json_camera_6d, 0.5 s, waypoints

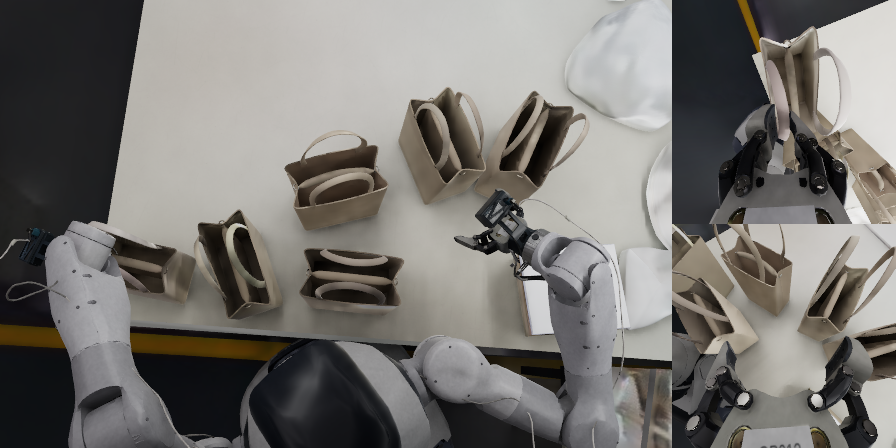R 291 -19 1178, -61 -42 67, 68 -71 18, 126. L -497 79 1156, -30 10 95, 34 -92 20, 15. Camera 1510, 0 -22 -97
{"right": {"position": [0.291, -0.019, 1.178], "rotation": [-0.408, -0.563, -0.719, 0.677, -0.715, 0.175], "gripper": 0.126}, "left": {"position": [-0.497, 0.079, 1.156], "rotation": [-0.889, -0.385, -0.246, 0.341, -0.917, 0.205], "gripper": 0.015}}

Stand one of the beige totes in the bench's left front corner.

{"right": {"position": [0.291, -0.019, 1.178], "rotation": [-0.408, -0.563, -0.719, 0.677, -0.715, 0.175], "gripper": 0.126}, "left": {"position": [-0.506, 0.075, 1.156], "rotation": [-0.804, -0.557, -0.208, 0.527, -0.829, 0.185], "gripper": 0.000}}
